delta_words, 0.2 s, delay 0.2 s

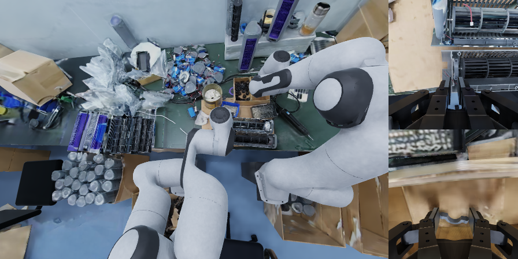R 242 909 466, -10 99 6, -16 4 -99, 40. L 27 817 157, 7 100 -3, 99 -7 -11, 10. Camera 939, -17 96 23, 98 17 0

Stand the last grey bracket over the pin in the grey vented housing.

R right 17 up 1 near 19 ccw 1 L right 0 tipaway 0 open 1
